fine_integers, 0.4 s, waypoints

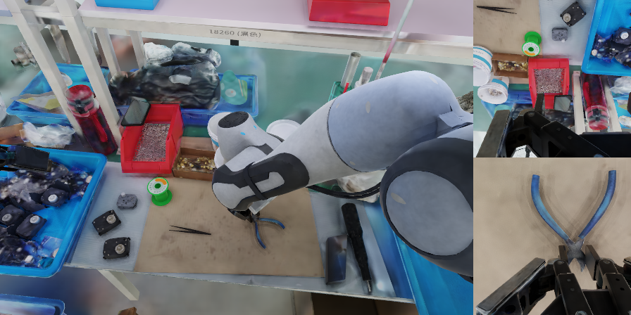R 469 -44 41, -14 -17 -98, -70 71 -2, 26. L 347 361 411, 48 -2 -88, -1 100 -2, 88. Camera 53 -11 811, 63 2 -77, 3 -100 0
46853,-4401,4059,11091,-27309,1517,2602,34730,36113,41118,-182,26378,-281,8767

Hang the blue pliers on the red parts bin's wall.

52126,3587,19736,8585,-32730,1115,0,34731,36113,41123,-180,26378,-280,8769
